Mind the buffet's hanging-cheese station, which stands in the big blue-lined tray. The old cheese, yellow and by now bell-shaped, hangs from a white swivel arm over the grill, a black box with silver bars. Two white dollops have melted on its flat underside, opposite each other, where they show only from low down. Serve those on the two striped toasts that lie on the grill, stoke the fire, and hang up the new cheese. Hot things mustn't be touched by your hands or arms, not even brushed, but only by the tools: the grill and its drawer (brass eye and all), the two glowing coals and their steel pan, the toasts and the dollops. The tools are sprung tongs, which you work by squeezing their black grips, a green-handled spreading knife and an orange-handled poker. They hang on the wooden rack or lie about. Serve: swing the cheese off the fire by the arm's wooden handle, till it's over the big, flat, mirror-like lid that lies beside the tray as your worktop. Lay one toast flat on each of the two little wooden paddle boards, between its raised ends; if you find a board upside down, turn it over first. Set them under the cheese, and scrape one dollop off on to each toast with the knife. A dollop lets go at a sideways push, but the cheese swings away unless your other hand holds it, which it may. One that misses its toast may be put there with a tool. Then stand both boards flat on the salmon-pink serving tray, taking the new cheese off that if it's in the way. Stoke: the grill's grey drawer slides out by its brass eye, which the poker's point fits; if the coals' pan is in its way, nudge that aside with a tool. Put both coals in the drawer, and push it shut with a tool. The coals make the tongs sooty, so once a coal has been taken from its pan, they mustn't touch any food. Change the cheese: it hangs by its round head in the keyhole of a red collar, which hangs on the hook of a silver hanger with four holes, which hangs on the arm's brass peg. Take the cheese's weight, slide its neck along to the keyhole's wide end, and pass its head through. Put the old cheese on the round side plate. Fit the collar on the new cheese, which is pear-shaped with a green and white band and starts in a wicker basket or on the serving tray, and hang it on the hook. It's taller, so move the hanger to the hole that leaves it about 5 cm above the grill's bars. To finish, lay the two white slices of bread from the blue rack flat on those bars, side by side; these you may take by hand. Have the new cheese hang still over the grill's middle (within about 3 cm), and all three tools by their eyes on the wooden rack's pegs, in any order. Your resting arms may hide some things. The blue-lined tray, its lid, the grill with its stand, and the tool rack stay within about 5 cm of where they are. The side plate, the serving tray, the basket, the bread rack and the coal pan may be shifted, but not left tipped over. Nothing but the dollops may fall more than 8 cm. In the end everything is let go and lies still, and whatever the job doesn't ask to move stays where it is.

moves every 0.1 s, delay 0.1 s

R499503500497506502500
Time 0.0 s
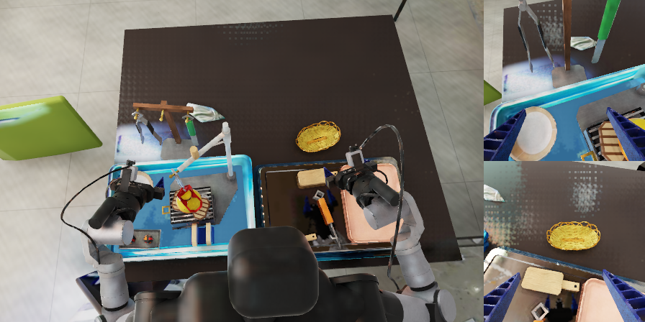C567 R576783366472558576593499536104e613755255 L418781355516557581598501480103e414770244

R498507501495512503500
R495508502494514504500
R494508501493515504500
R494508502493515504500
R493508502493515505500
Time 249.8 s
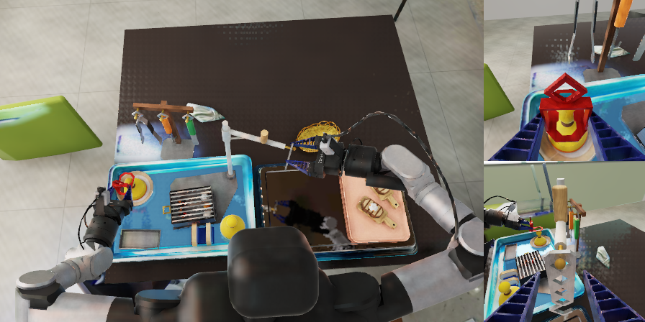C567 R529745359407524526527501596055e622704282 L392799353510534594599500489052e382716254

R499502500500500500460
R499502500500500500460
R499502500499500500469
R499502500499500500469
R500502500500500500469
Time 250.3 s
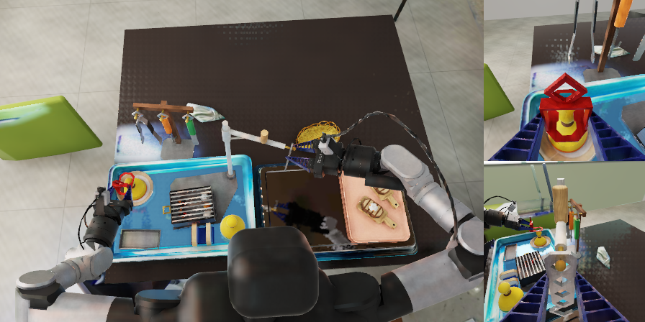C567 R528745359407524526527501596032e622704283 L392799353510534594599500489052e382716254

hold
hold
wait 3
R501497499
R502493499
R508494497
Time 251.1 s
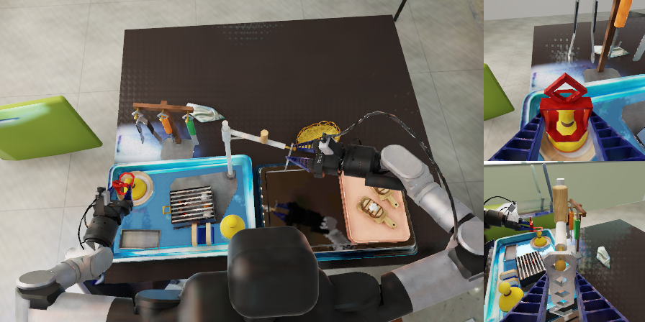C567 R529744359407524527528502596032e623704282 L392799353510534594599500489052e382716254

R512495496
R514499496
R514499496
R513494497
R512489497
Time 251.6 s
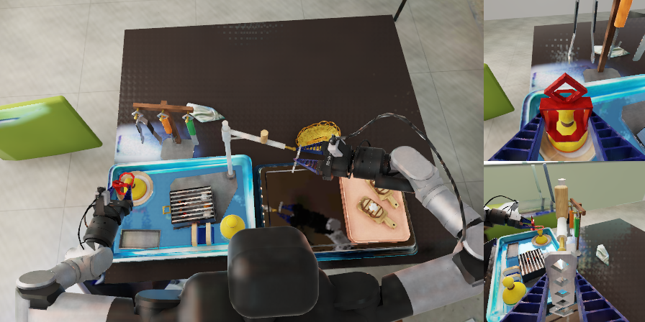C567 R535743356407524526527501596032e624701279 L392799353510534594599500489052e382716254

R508479498
R504471499
R501468500
R501471499
R501483500
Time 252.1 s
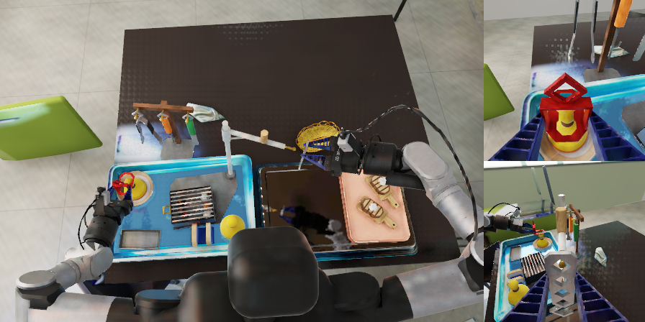C567 R538731355407524526528502596032e624696276 L392799353510534594599500489052e382716254

R500493501
hold
R499498499
R499498499
R499498500
R500498500
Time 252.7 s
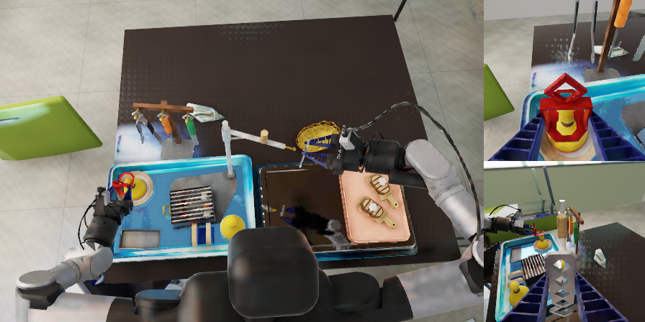C567 R538730355407524526527501596032e624695275 L392799353510534594599500489052e382716254

R500498500
R500498500
R500498500
R500498500
R499498500
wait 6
R498499502
R495499502
R494500502
R493500502
R493500502501500500490
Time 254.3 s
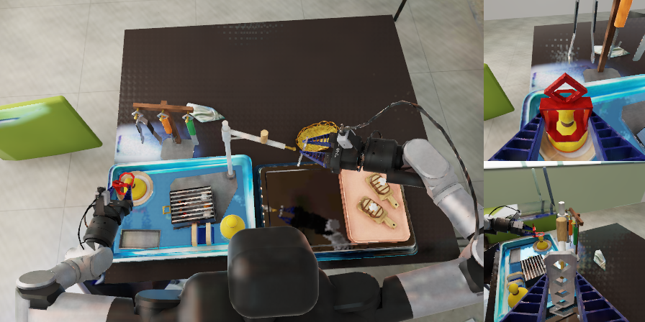C567 R536729357407524527528501596032e624696276 L392799353510534594599500489052e382716254

R495500501
R495500501
R494500502
R493500502
R495500501
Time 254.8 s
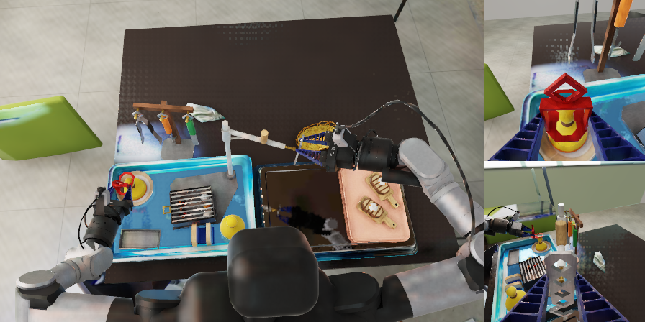C567 R533729358407524527528500596032e623697277 L392799353510534594599500489052e382716254

R494501501
R493501502
R494501501
R495501501
R494502501
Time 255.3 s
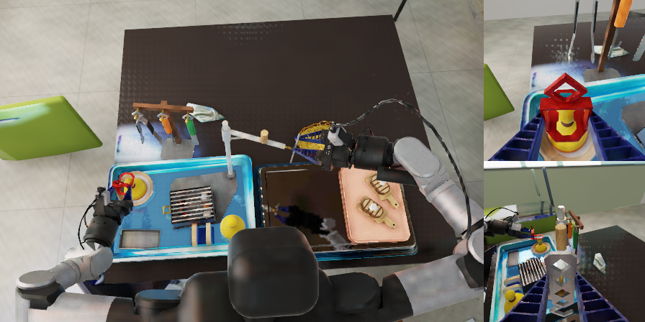C567 R531729358407524527528500596032e623698279 L392799353510534594599500489052e382716254

R494502501
R494503501
R494504501
R495504501
R497505501
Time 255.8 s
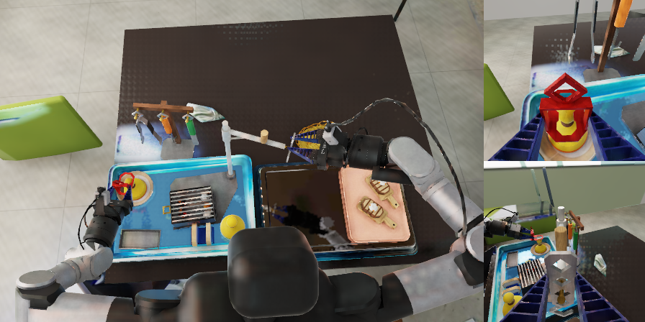C567 R528730359407524527528500596032e623699281 L392799353510534594599500489052e382716254

R498507501
R499506500
R500504500
R500503500
R500503500
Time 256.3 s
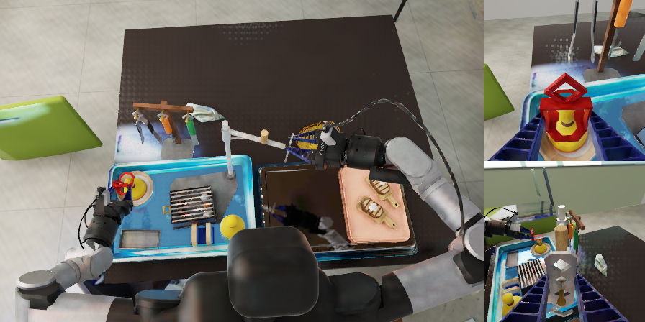C567 R527731359407524527528500596032e622699281 L392799353510534594599500489052e382715254

R500502500
R500502500
R500502500
R500502500
R500502500
R500502500
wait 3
R501501500501500500524 L510497494500502500490
R501500500501500500524 L521495489500504500490
R511497497500500500520 L527494485499506500490
R521493493 L529493484499507500490
R530495492 L530492484500507500490
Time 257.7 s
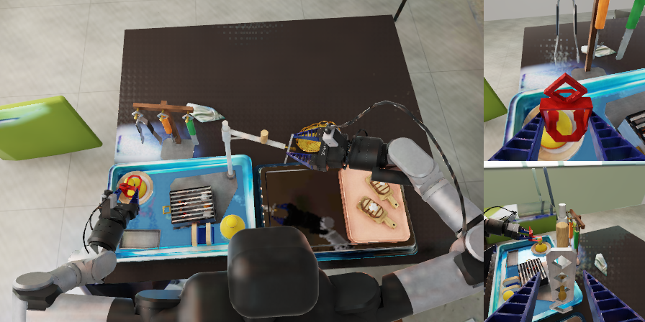C567 R531730358407524527527499596054e623698279 L402796348517534592598500481052e382712253

R532497491 L530493484500506500490
R532502492 L530493484500506500490
R531506492 L530493484499506499490
R531508491 L530493484499507500490
R532509491 L530493484500507500490
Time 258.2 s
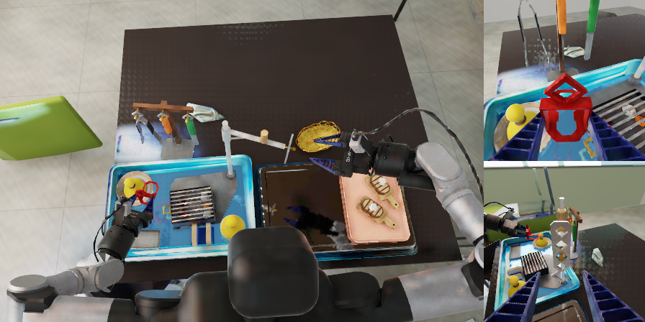C567 R547732353407524527527499596054e625694272 L418792341528534590595500470052e382708251

R530509492 L530494483500507500490
R528508493 L530493483500507500490
R516504496 L530492484499507500490
R506501499 L530492484499506499490
L530493484500506499490
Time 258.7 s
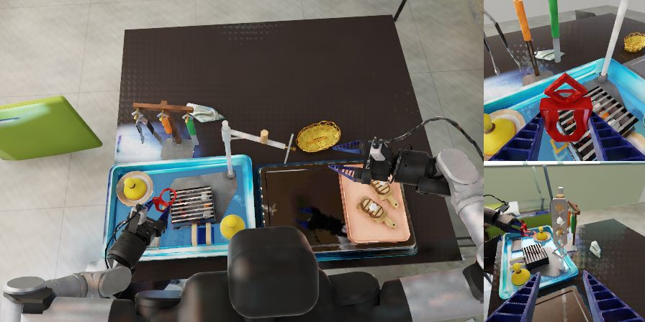C567 R557735351407524527528499596054e625692269 L434788333539534585591500458052e382705250

L530493484500507500490
L530493485500508500490
L530494485499508500490
L531496486499509500490
L532496487500510500490
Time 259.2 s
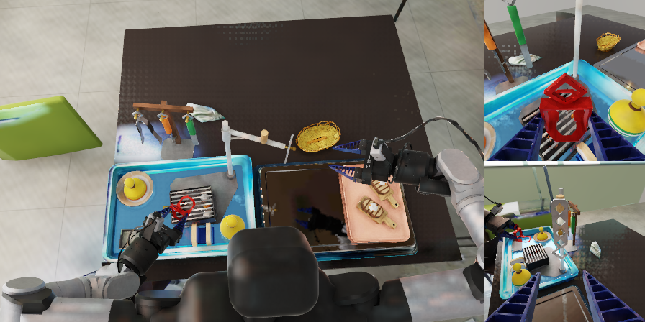C567 R557735351407524527527499596054e625692269 L450785325551535579584500445052e382705250

L533498489501512500490
L534499490500513499490
L533501491500514499490
L532502492501515500490
L518502497501509501490
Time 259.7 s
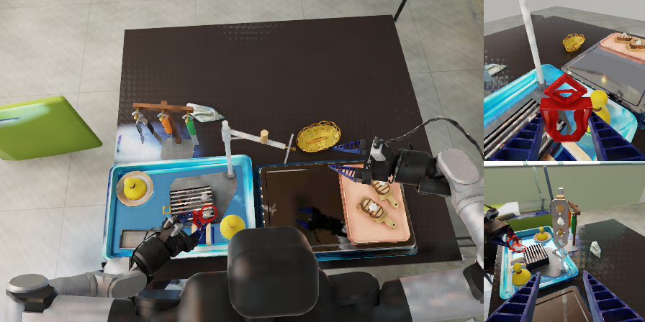C567 R557735350407524527527499596054e625692269 L468786319569534563568500426052e382708252

L515501498500507500490
L518503496500509500490
L518502497501508500490
L512502498500505500490
L510501498500505500490
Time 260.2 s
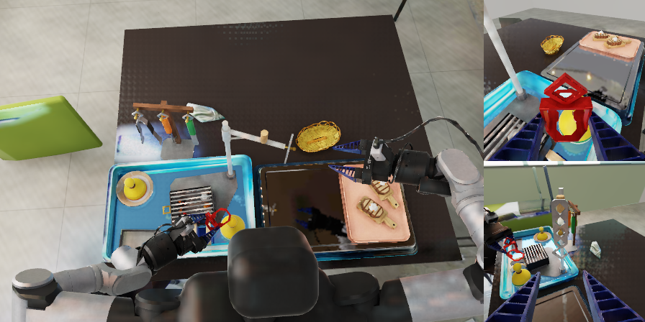C567 R557735350407524527527499596054e625692269 L476786318577534554558500418052e382712255

L509501498500505501490
L508502498500504500490
L507501498500503500490
L505502499500503500490
L506500499500503500490
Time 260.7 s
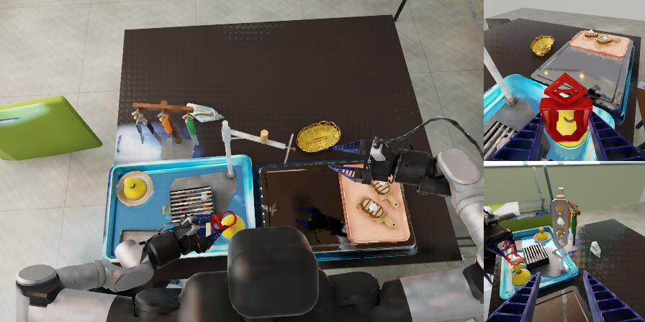C567 R558735350407524527527499596054e625692269 L480787316581534548552499414052e383714257

L505501500501503500490
L506501499
L503501500
hold
hold
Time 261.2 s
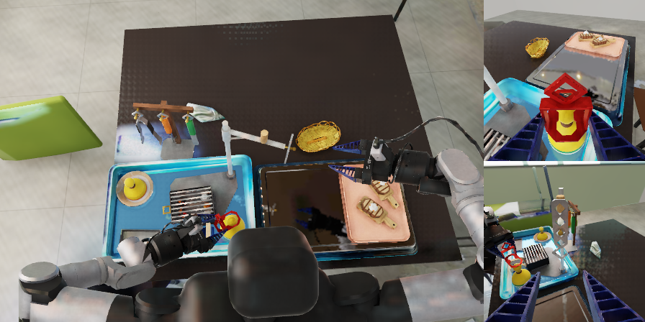C567 R558735350407524527527499596054e625692269 L482787316582534546549500413052e383716259

hold
L502508501500501499490
L503514503501501497490
L501516504
L499516502
L499514501
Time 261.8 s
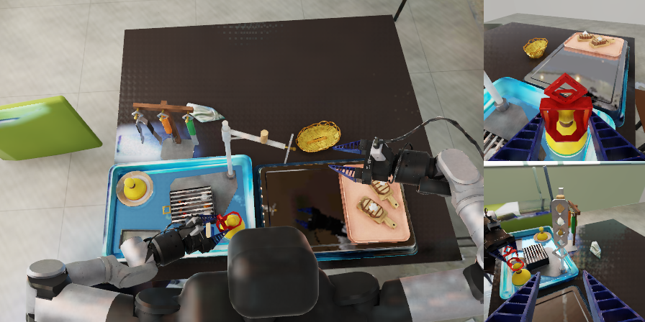C567 R558735350407524527527499596054e625692269 L483793317583531546548500412052e384721261

L499515500
L499515500
L499515499
L501513501
L503511502
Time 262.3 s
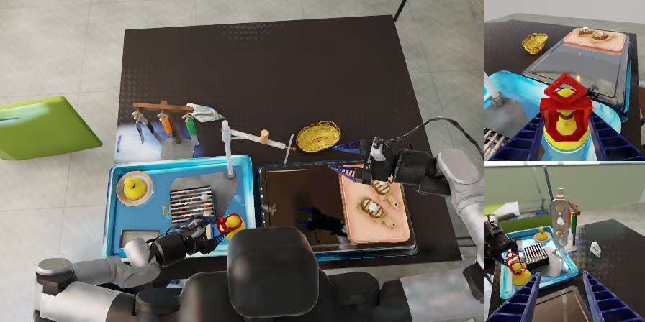C567 R558735350407524527527499596054e625692269 L483800317583531546549500413052e386726263

L507506504
L510502506
L512500507
L512500507
L511499506
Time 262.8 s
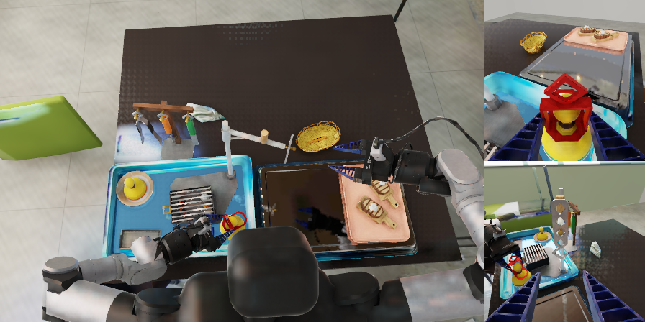C567 R558735350407524527527499596054e625692269 L488801320583531546548500412052e387731264

L510498506
L506495503
L501492501
L499487500
L499483500
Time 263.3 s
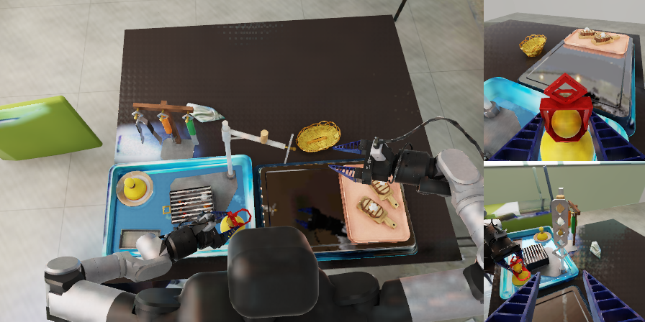C567 R558735350407524527527499596054e625692269 L490798322583532546549500413052e387732264

L500479500
L501477501
L501485501
L501493500
hold
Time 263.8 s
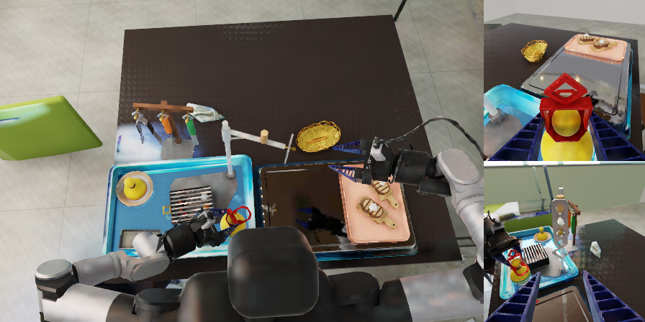C567 R558735350407524527527499596054e625692269 L491791322583532546548500413052e385727262

hold
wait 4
L500487501
L500475501
L508471506501497500490
L514475511501493499490
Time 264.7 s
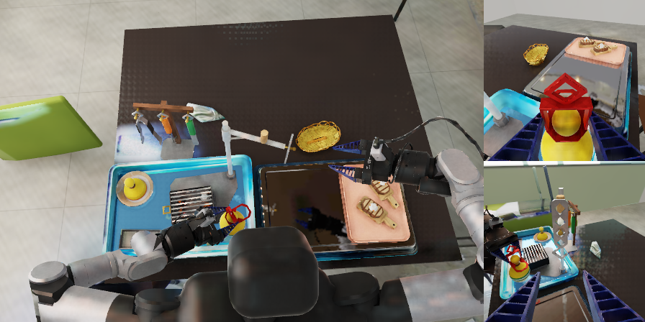C567 R558735350407524527527499596054e625692269 L491784322582531547550500413052e386726263

L523482518502488499490e512497537
L529491524502485499490e520511546
L532501525502484500490e527526547
L532503522502486500490e531534540
L530499520502488498490
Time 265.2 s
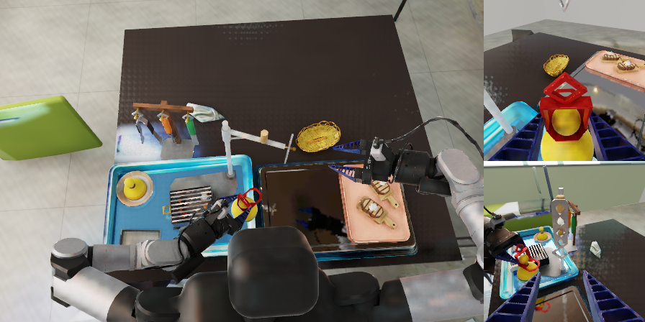C567 R558735350407524527527499596054e625692269 L503780334569527567569502428052e395733278

L528498522503488498490
L527498523503487498490
L528498524503487497490
L528498523503487497490
L526498524503487498490
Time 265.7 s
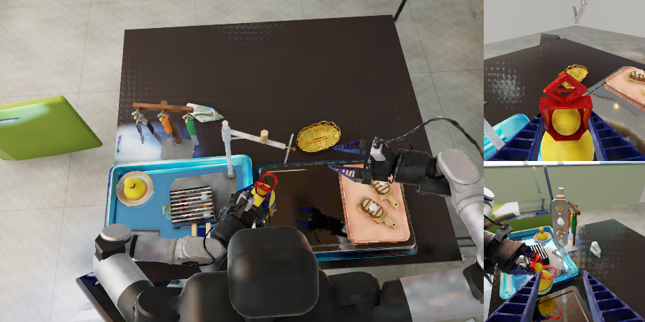C567 R558735350407524527527499596054e625692269 L517779346551521583585501447052e417750289

L526499523503487498490
L526499524503486498490
L525497526503488498490
L522496527503491499490
L516496529502494500490
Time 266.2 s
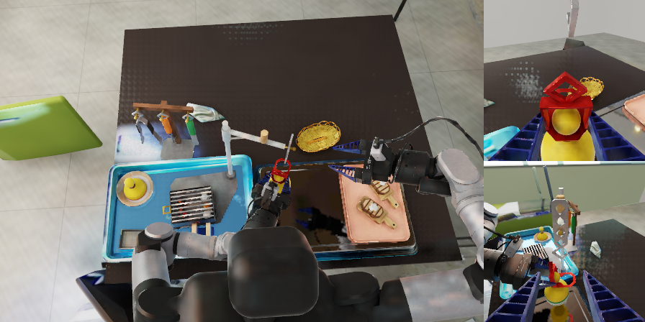C567 R558735350407524527527499596054e625692269 L529779358532516593594500467052e440760293

L513496529502497500490
L510494528
L509492525
L506485516
L504479508
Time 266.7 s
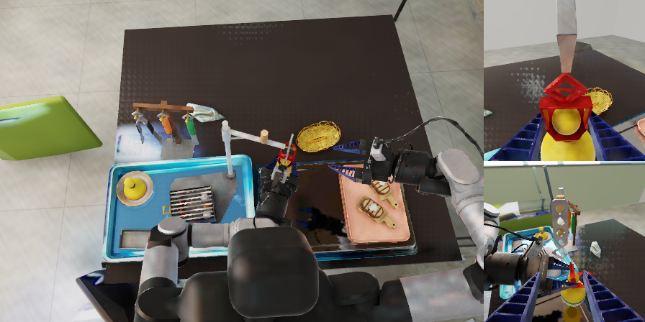C567 R558735350407524527527499596054e625692269 L534777370529516594595501470052e448757296

L503477502
L502477501
L502478501
L502477501e500486511
L501485501e500489509
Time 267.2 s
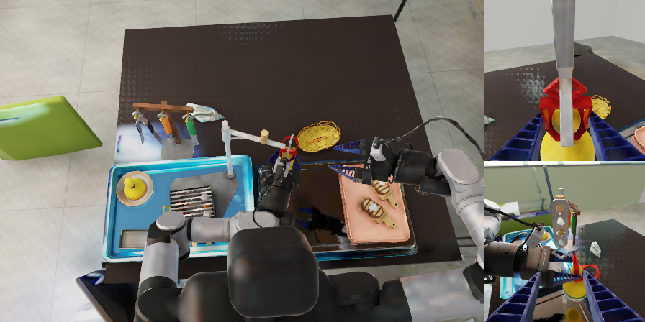C567 R558735350407524527527499596054e625692269 L534767371529516594595500470052e449754299

L502492500
L502498499
L501498500
L502498500
L502498500
L502498500
L502498500
L502498500
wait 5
L499499498
L499498496
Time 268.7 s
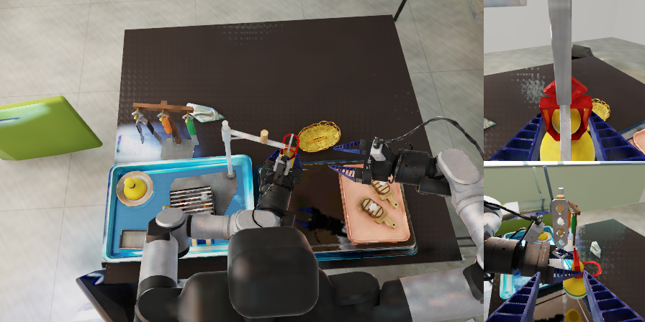C567 R558735350407524527527499596054e625692269 L535765371530515594595501470052e449752301

L498498494500500499490
L497499495
L497501495
L497502494
L497502494e497497502
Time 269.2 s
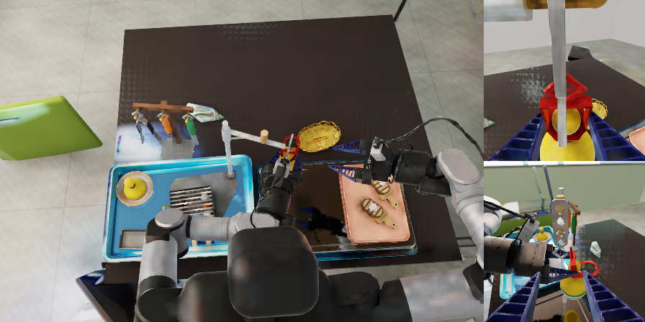C567 R558735350407524527527499596054e625692269 L534764368530514594595500469052e448752300

L496502495e497496503
L497502496
L498504495
L497505495
L497506495
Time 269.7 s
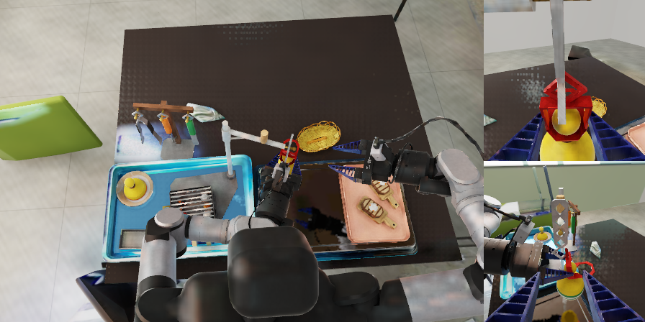C567 R558735350407524527527499596054e625692269 L534765365531514594595500469052e447752301

L497504497
L497504497
L496505496498499500490
L496506495e498496503
L497505496498500501490e498495503
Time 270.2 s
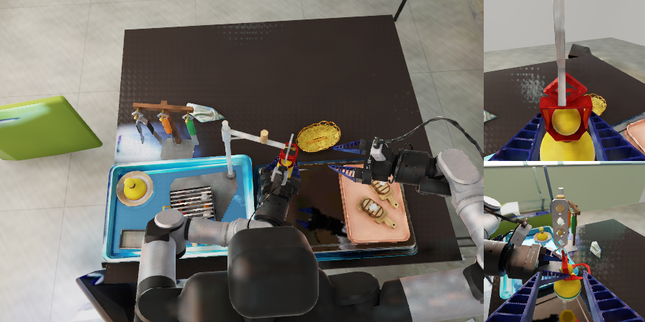C567 R558735350407524527527499596054e625692269 L533767363530516594595499470052e447752300

L498504496498501502490
L497504496494500502490
L497503496490499503490
L498500497491500503490
L500500498493500502490
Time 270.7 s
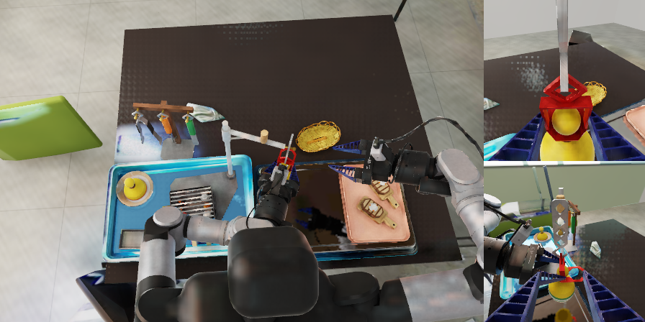C567 R558735350407524527527499596054e625692269 L532770361530528591595500469052e447750301

L499503499496500501490
L499504500
L499505500
L498504500
L498502501
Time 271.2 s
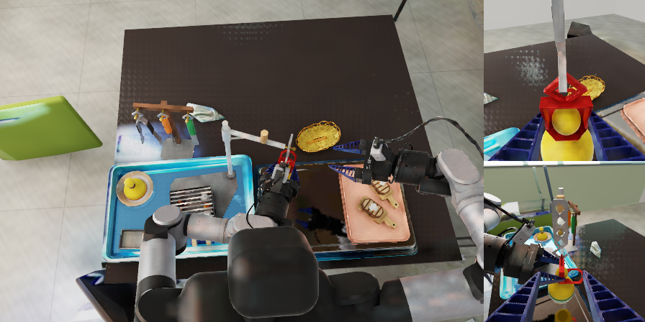C567 R558735350407524527527499596054e625692269 L532771361530531590595500469052e447750302

L498502500
L498502500
L498501500
L498501500
L498501500
L498501501
L498501501
L499502500
L499502500
L499502500
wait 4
L499500500500499500527
L499500500500499500527
L500501500500500500522
hold
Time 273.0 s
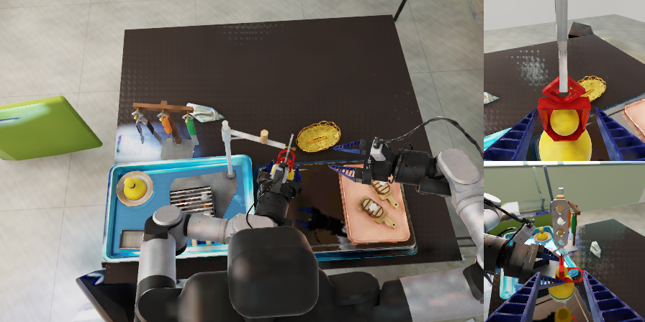C567 R558735350407524527527499596054e625692269 L532770361529531591595500470078e447750302

hold
hold
hold
L497498490
L494494480
